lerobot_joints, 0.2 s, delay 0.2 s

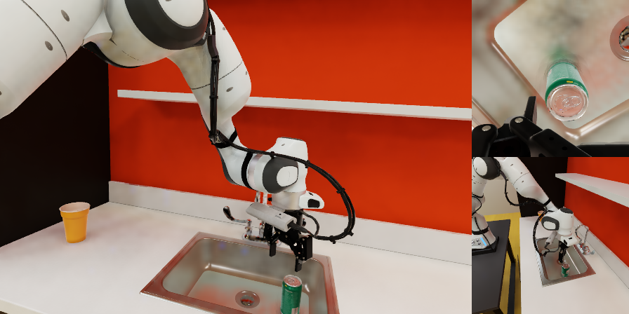R joints -21 41 -10 -103 6 144 -2, 569 -330 160, -1 -2 -100, 57 82 -2, 88. Camera -95 -358 559, 95 27 -17, 28 -96 6
{"j1.pos": -20.5, "j2.pos": 40.9, "j3.pos": -9.8, "j4.pos": -102.6, "j5.pos": 6.5, "j6.pos": 143.7, "j7.pos": -1.5, "grip.pos": 100}

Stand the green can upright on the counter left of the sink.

{"j1.pos": -22.8, "j2.pos": 45.3, "j3.pos": -8.7, "j4.pos": -97.3, "j5.pos": 7.7, "j6.pos": 142.8, "j7.pos": -3.8, "grip.pos": 100}
